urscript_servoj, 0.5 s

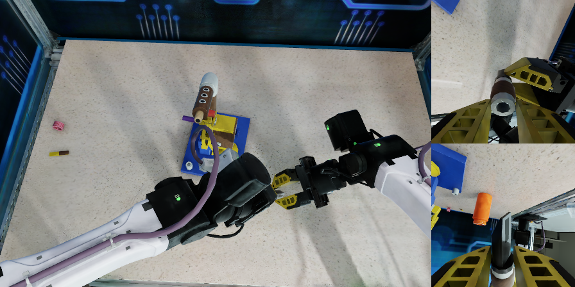R joints 18 89 64 -55 -51 90, 240 -93 154, -15 77 -62, -94 -31 -16, 21. L joints -58 87 73 -35 2 -89, 218 -50 195, 32 -55 -77, 38 -67 64, 23. Camera 34 34 826, 43 1 -90, 4 -100 1
servoj([0.3130, 1.5596, 1.1106, -0.9647, -0.8837, 1.5671]) # right
rq_move(197) # right
servoj([-1.0059, 1.5190, 1.2672, -0.6086, 0.0266, -1.5453]) # left
rq_move(191) # left

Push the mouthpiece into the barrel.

servoj([0.3131, 1.5678, 1.1106, -0.9723, -0.8704, 1.5625]) # right
rq_move(200) # right
servoj([-1.0077, 1.5119, 1.2629, -0.6033, 0.0273, -1.5453]) # left
rq_move(255) # left
